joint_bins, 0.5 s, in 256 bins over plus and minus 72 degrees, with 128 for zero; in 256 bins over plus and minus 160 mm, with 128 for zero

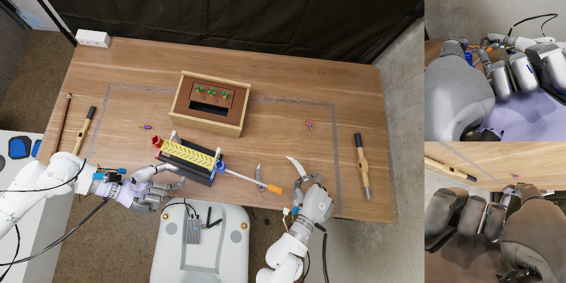R joints -88 -23 -11 -132 -57 -55 -11, 444 -359 119, 59 -9 -80, -37 86 -37, 12, tips -58 -150 227, -56 -170 228, -30 -142 132, -10 -145 128, 10 -152 121. L joints 33 72 36 -111 166 48 57, 403 47 288, 37 -86 35, -65 -51 -56, 23, tips -54 156 214, -53 188 216, -24 158 120, -4 160 116, 15 166 107. Camera 337 -46 882, 26 2 -96, 8 -100 0

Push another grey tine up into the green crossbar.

134 97 119 132 90 146 125 0 128 128 128 128 128 128 128 128 128 128 128 128 128 128 128 121 131 136 127 128 129 123 65 128 128 128 128 128 128 128 128 128 128 128 128 128 128 128
